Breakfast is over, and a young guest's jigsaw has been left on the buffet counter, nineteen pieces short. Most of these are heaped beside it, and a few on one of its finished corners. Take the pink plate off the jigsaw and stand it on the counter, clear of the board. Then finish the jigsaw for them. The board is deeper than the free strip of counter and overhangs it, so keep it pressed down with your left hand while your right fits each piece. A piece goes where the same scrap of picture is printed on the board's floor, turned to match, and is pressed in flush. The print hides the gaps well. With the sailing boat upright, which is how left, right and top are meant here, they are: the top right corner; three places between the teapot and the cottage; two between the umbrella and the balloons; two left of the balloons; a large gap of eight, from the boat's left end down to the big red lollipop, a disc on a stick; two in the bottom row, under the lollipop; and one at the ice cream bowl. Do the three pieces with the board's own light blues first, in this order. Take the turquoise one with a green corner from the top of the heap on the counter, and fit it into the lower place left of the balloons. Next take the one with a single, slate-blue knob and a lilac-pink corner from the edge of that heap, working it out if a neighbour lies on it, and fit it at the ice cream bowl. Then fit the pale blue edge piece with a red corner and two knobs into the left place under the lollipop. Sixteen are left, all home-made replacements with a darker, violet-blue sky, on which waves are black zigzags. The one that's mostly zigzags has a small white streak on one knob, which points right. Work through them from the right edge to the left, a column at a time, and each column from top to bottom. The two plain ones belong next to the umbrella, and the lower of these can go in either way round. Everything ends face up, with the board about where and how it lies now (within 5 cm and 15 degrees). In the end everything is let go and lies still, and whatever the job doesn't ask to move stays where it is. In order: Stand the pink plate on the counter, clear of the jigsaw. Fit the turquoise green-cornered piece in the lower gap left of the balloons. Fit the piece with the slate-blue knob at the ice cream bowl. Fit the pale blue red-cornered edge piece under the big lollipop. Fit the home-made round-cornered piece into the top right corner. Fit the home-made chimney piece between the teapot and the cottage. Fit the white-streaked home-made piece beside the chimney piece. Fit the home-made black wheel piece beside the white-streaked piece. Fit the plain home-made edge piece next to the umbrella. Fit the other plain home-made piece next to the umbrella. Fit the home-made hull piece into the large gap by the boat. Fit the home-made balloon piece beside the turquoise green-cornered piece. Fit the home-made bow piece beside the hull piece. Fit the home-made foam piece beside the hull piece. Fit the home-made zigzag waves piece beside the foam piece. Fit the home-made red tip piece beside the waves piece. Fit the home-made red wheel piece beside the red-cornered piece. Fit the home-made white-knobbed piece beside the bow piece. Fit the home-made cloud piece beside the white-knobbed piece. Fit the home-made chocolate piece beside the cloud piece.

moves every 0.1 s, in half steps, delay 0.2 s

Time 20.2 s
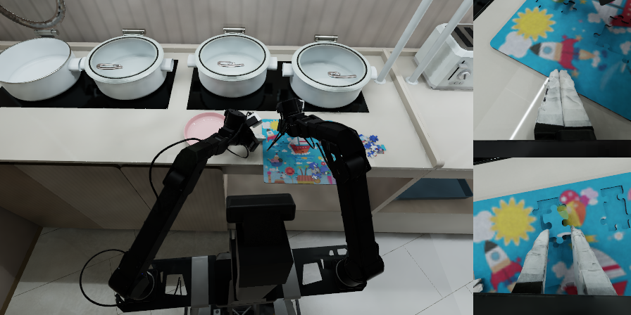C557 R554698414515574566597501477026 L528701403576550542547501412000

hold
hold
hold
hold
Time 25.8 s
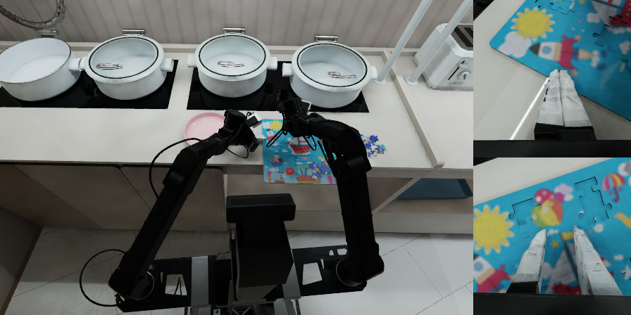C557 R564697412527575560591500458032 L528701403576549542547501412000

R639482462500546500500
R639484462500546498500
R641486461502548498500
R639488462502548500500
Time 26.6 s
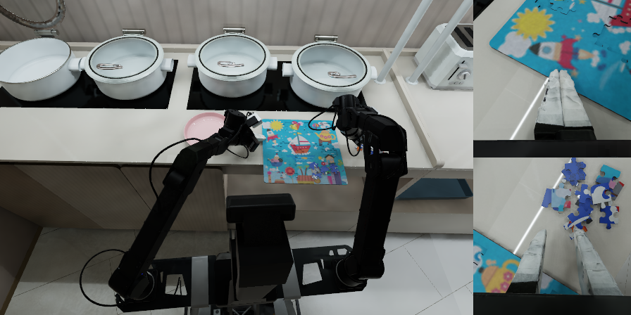C557 R619693397560575529544500410032 L528701403576549542547501412000

R564508487500536500500
R542504495500526498500
R523508499502514498500
R514510501
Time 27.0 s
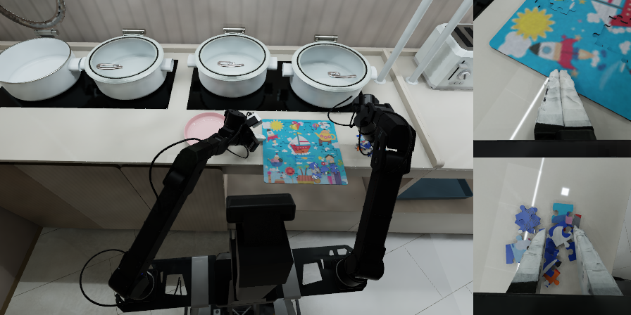C557 R636695393565575510516499401032 L528701403576549542547501412000

R509510498
R507508495
R503502497
R502496500
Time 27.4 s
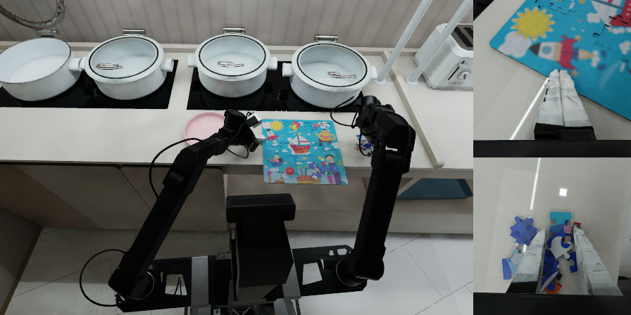C557 R639697393566575508511500401032 L528701403576549542547501412000

R500494502
R500492502
R500492502
R500492502
R500494502
R500496500
hold
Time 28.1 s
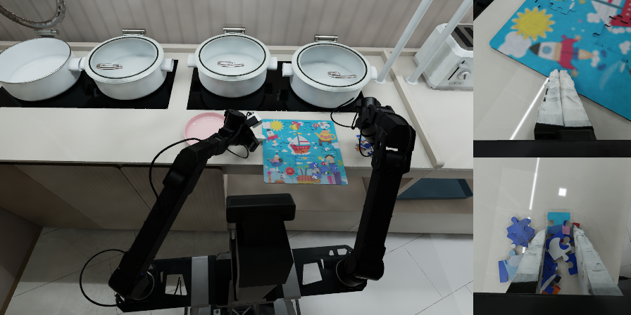C557 R640698392566575507511500401032 L528701403576550542547501412000

hold
hold
hold
hold
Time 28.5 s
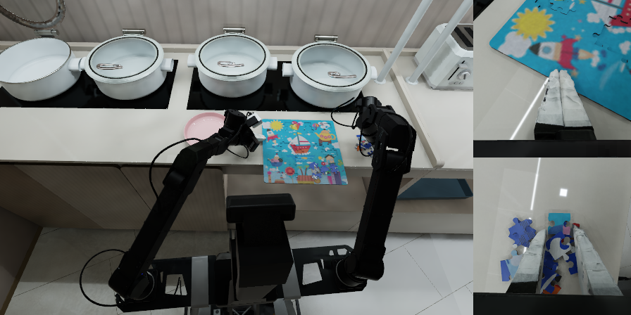C557 R640697392566574508511501401032 L528701403576550542547501412000

R500508498
R502514498
R505516497
R505516497
R505512497
R503512497
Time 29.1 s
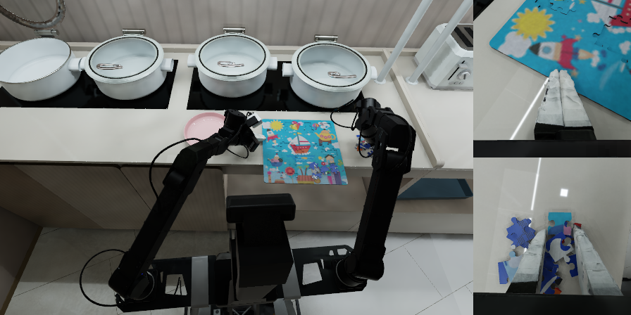C557 R640700392566574509511501401032 L528701403576550542547501412000

R503514497
R503510497
R502504498
hold
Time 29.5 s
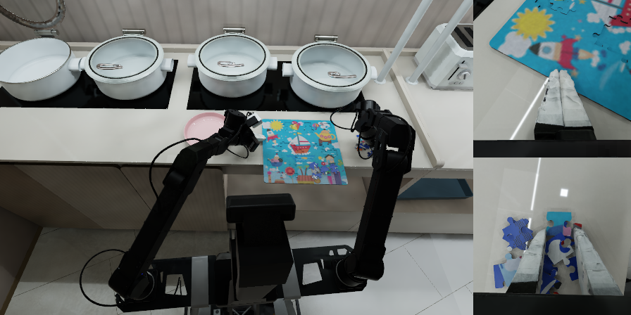C557 R640701392566574508511501401032 L528701403576550542547501412000

hold
R502504500
R502508498
R500506498498500500486
R500504498498500500486
R500504500500500502492
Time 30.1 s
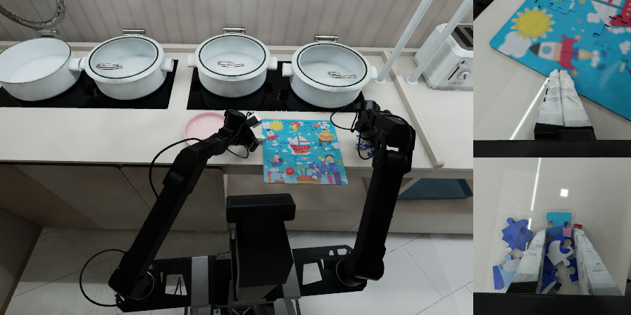C557 R640702392567574509511502401030 L528701403576550542547501412000

R500504500500500502494
R500504500500500500494
R500504500500500500494
R502502500500500500504
R505502503
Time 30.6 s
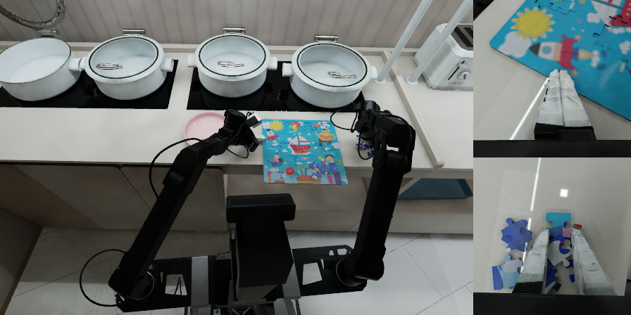C557 R640702392567574509511502401026 L528701403576550542547501412000

R511500506
R514502509
R514502511
R514502511
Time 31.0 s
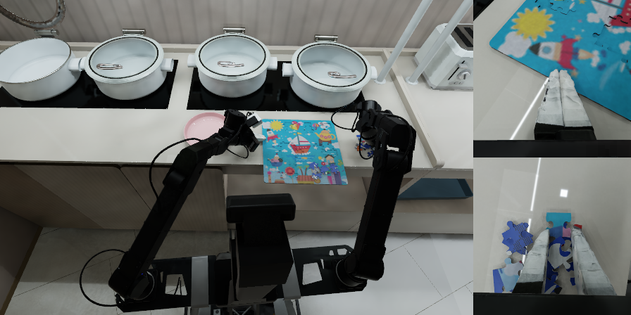C557 R642702393567574508511501401026 L528701403576550542547501412000

R508494510
R503484505504500501500
R501474504502500500500
R502466500498500500500
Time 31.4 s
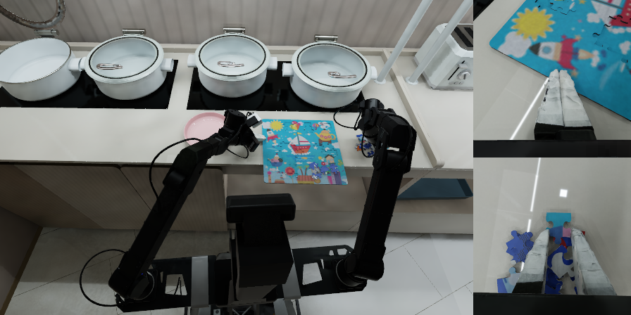C557 R644702394566575508511501401026 L528701403576550542547501412000

R501472504
R501486504
R500496502500500498490
R500498502500500498504
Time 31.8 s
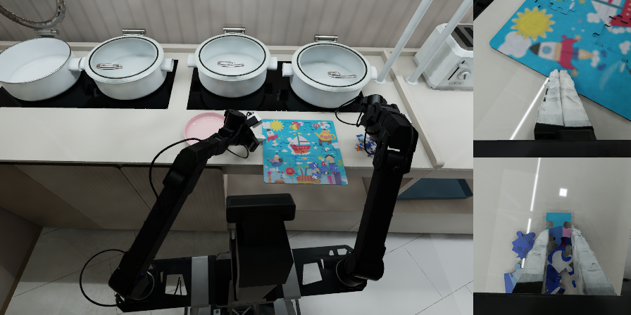C557 R644697394566575508511501401026 L528701403576550542547501412000

hold
R489496502500488498500
R479496502500478500500
R457492491502460500500
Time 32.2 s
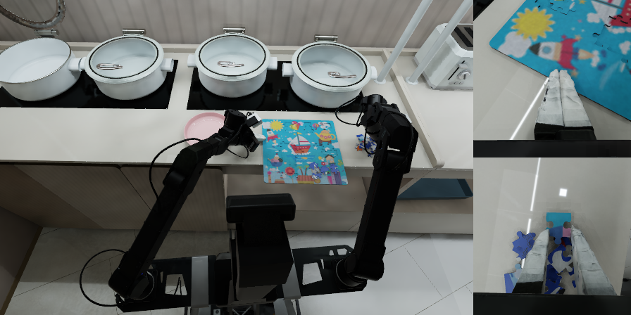C557 R644697394566575509512500401026 L528701403576550542547501412000

R439488489502444500500
R427488480502440500500
R425490480502440500500
R417492478502440500500
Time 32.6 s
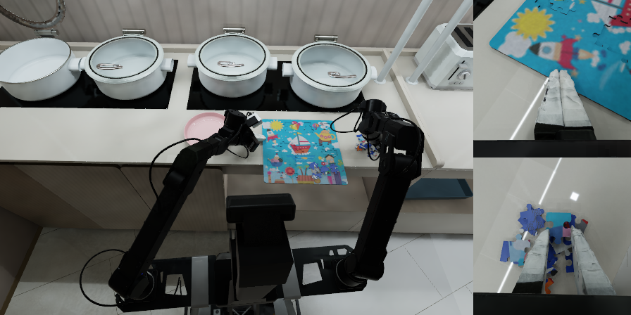C557 R636696394560575529543500410026 L528701403576550542547501412000

R412492479502440500500
R409492478500440500500
R409492478500440500500
R404492479502440500500
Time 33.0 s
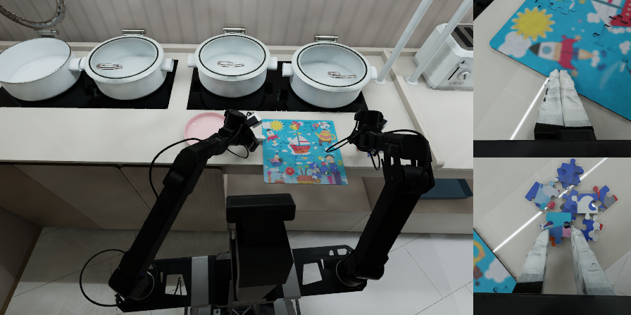C557 R620695391542575552577500437026 L528701403576550542547501412000

R402492479502440500500
R400494479502438500500
R400494479502440500500
R400494479502440500500
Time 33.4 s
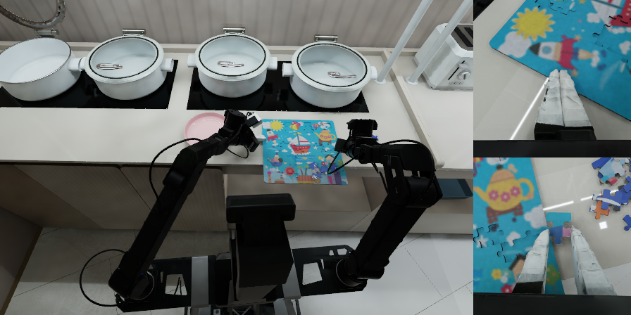C557 R600695388516575565597500476026 L528701403576550542547501412000

R398494480502438500500
R400494481502440500500
R402496481500440500500
R404496479500438500500
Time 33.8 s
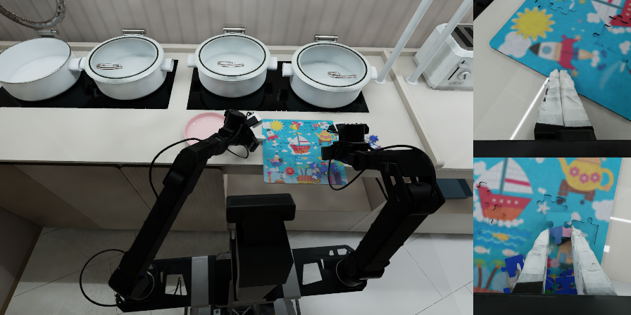C557 R581694384487574566598500520026 L528701403576550542547501412000

R407496484502440500500
R411500487500440500500
R413502487498438500500
R419502489500440502500
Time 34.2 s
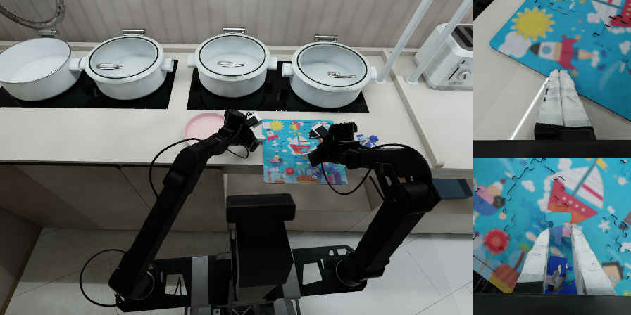C557 R562694380460574554580500560026 L528701403576550542547501412000

R424502490500440502500
R430506491500440500500
R436506494500440500500
R448506495500446500500
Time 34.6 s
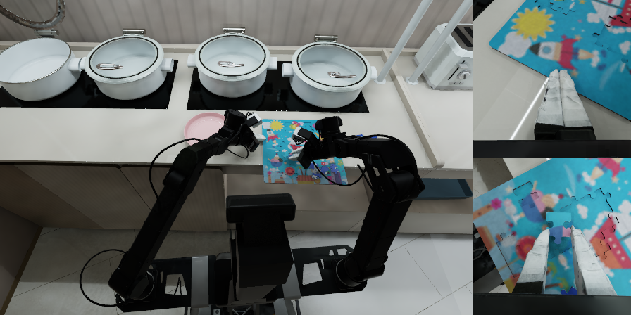C557 R546695377441574531546500589026 L528701403576550542547501412000

R460504497498456500500
R472502498500468500500
R477502501500474500500
R484508499500486500500
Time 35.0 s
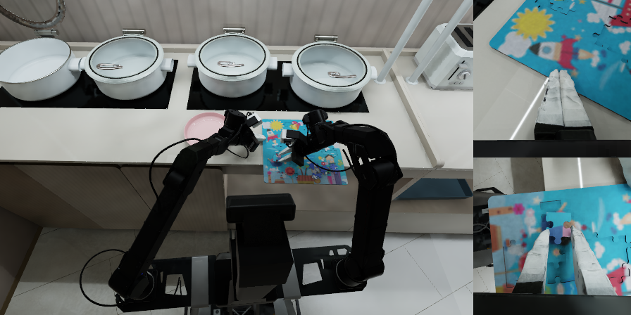C557 R538696375434575508512500599026 L528701403576550542547501412000

R486514499
R489514496
R491514492
R495510495
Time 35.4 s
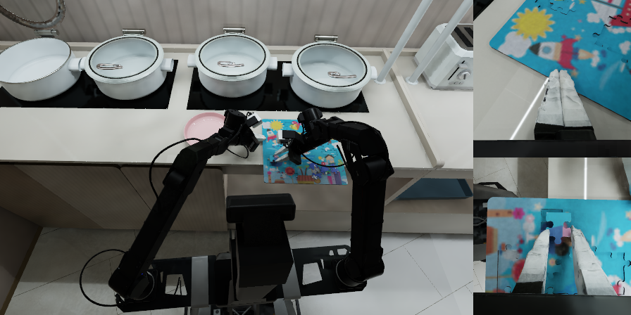C557 R535697376433574503503499600026 L528701403576550542547501412000

R497504495
R497502497
R497502497
R497502497
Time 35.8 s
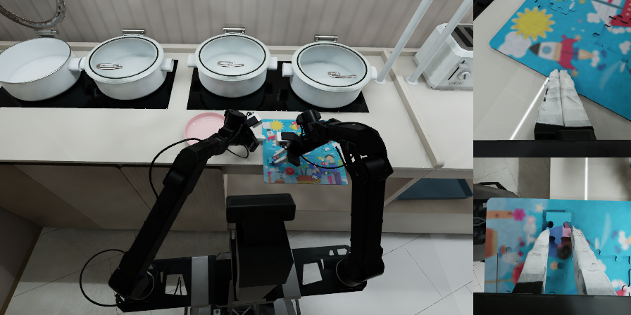C557 R534699375433574503503499600026 L528701403576550542547501412000

R497502497
hold
hold
hold
hold
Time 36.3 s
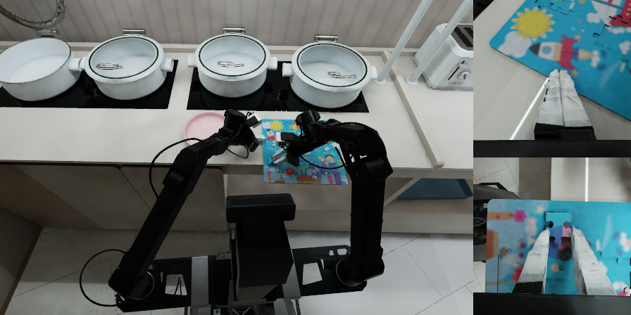C557 R534699375433574502503499600026 L528701403576550542547501412000

R499502496 L498506500
R499506494 L498510500
R497508493 L498510500
R495508497 L498510500
R496508499 L498510500
R498506500 L498510500
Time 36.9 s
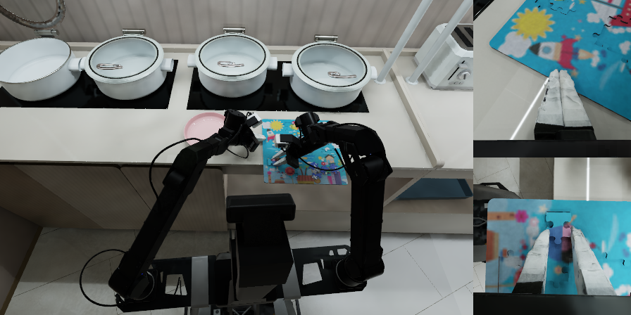C557 R533701374433574502503500600026 L528701403576549542547502412000

R500504500500500500514 L498510500
R502502500500500500507 L498510500
L498510500
L498510500
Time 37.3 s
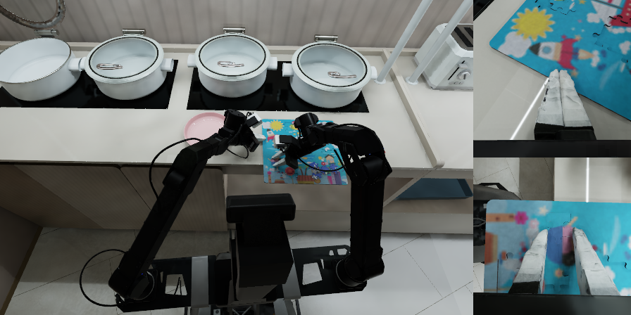C557 R533701374433574502503499600033 L528701403576549542547502412000

L498510500
L498510500
L498510500
R500494500 L498508500
R500488500504500501500 L498504500
R500484502 L498502500
R500482502
R500486502
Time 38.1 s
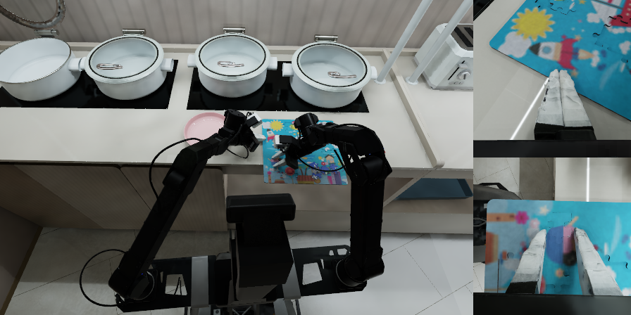C557 R533701374433574502503499600033 L528701403576549542547502412000

R500490502
R500492502
R500492502
R500494502
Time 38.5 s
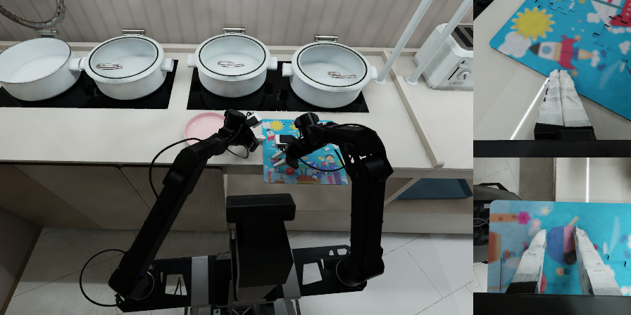C557 R533700373433574502503499600033 L528701403576549542547501412000

R500494502
R500494502
R500496502
hold
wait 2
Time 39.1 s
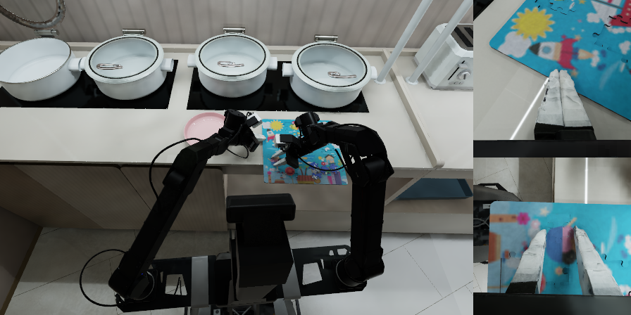C557 R533699374433574503503498600033 L528701403576549542547501412000

R494502499500500500467 L498506502
R488506497496500499467 L498508502
R485506495496500499482 L498510502
R490512498 L498510502
